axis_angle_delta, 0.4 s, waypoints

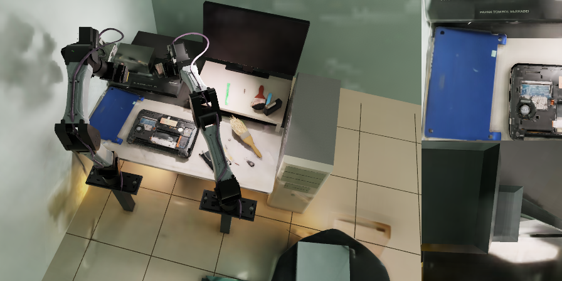R 557 127 74, 57 40 -72, 55 -83 -2, 71. L 275 276 306, 47 -1 -88, 1 -100 1, 94. Camera -473 -274 1284, 49 12 -86, 23 -97 0

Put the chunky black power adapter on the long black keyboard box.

right position: 1.0 0.0 -1.0; rotation: -0.03 -0.87 -0.50 2.0; gripper: 3.0
left position: 0.0 0.0 0.0
